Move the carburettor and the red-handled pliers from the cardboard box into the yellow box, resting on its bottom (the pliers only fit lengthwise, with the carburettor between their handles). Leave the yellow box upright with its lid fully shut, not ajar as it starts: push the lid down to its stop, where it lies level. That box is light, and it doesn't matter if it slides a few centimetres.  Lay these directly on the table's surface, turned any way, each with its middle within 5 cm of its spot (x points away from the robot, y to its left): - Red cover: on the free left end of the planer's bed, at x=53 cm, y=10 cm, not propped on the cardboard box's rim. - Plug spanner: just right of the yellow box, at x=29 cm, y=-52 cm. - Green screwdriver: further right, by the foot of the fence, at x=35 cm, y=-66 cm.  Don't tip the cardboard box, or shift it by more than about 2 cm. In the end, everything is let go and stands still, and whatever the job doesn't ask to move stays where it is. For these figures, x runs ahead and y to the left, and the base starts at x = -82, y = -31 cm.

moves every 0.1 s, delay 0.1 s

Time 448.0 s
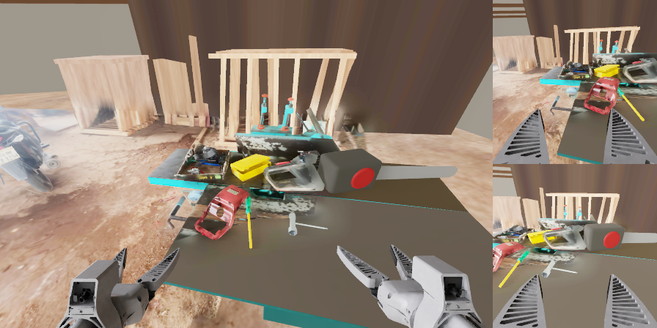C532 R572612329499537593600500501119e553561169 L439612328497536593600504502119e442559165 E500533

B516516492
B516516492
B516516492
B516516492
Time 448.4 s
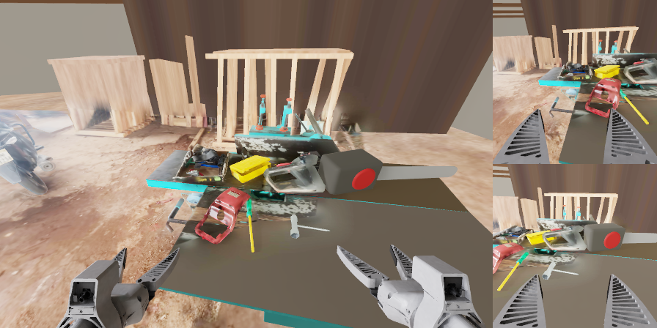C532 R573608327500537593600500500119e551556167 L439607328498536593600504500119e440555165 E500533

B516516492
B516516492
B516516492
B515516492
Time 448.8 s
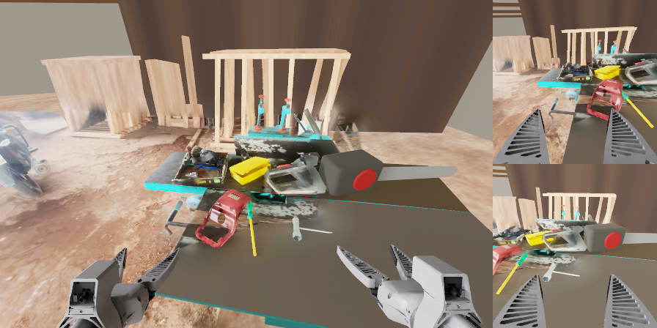C532 R572612329500537593600500500119e551560168 L439611329498536593600504500119e440559166 E500533

B515516492
B515516491
B516516491
B516516492
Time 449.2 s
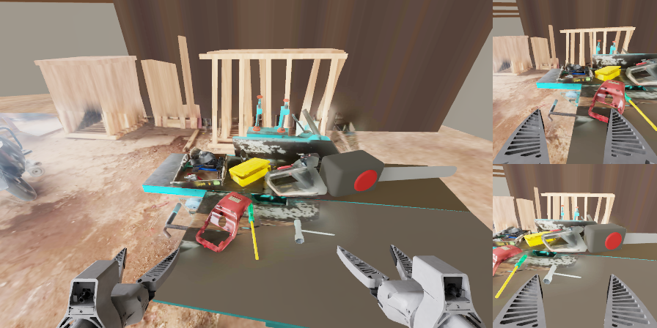C532 R570612327501537593600500499119e548560167 L437611329499536593600504499119e437559166 E500533

B516516492
B516516492
B516516492
B516516492
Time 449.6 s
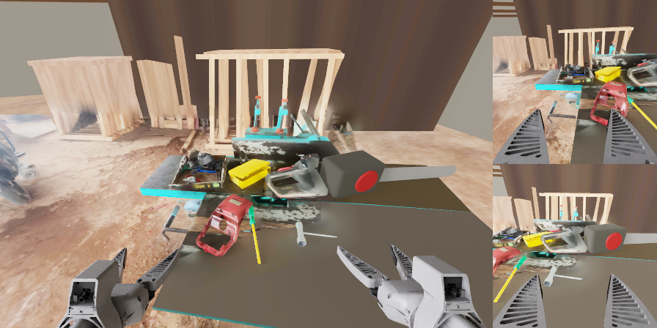C532 R570614327501537593600500499119e547562167 L436613328499536593600504500119e436561165 E500533

B516516492
B516516492
B516516492
B515516492
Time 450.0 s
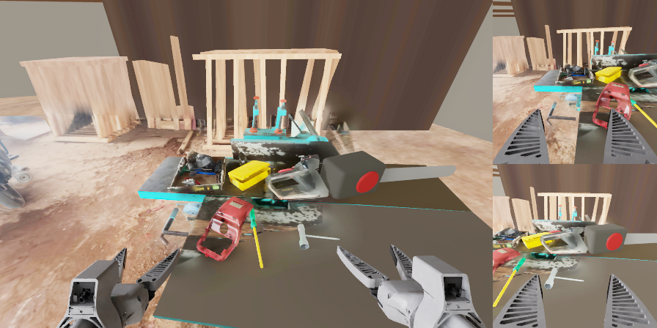C531 R571610328501537593600500499119e549559168 L438610329499536593600504500119e438557166 E500533

B515516492
B515516492
B516516492
B516516492
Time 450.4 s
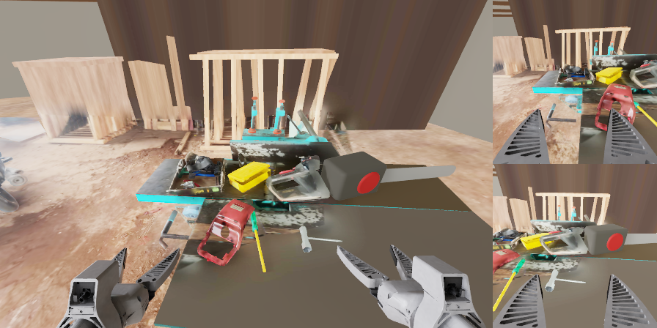C532 R571615328501537593600500499119e549563168 L438614329498536593600504500119e438562166 E500533

B516516492
B516516492
B516516492
B515516491
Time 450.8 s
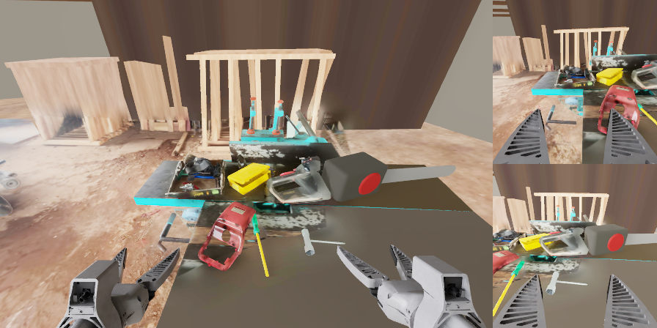C532 R573612329500537593600500500119e552560168 L440611329498536593600504501119e441559166 E500533

B515516491
B515516492
B516516492
B516516492
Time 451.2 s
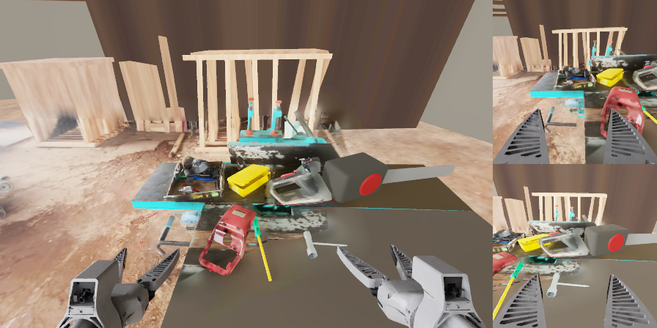C532 R574614329500537593600500500119e553563168 L441614329498536593600504500119e442561166 E500533

B516517492
B516517492
B516517492
B516516492
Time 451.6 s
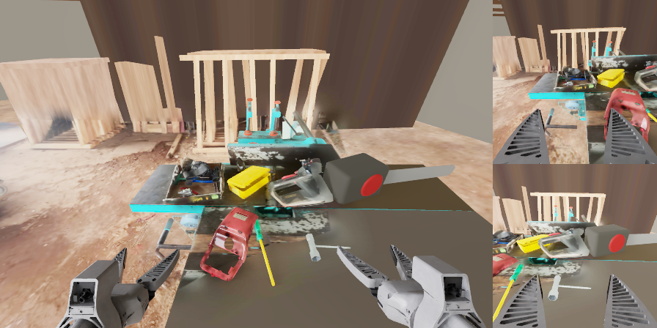C532 R574612329501537593600500499119e552561168 L441612330499536593600504500119e441559167 E500533

B515516492
B515516492
B515516492
B515516492
